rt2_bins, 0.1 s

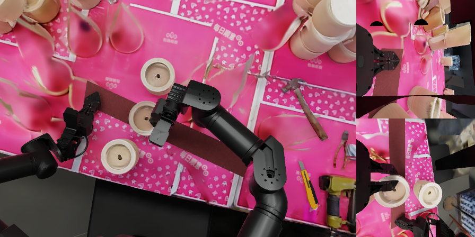R 382 2 126, -28 14 -95, 26 96 7, 21. L 451 267 21, 79 -9 -61, -11 -99 0, 0. Camera 364 -69 1352, 4 1 -100, 17 -99 0

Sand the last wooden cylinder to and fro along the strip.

0 128 129 128 128 128 128 255 128 128 128 128 128 128 255
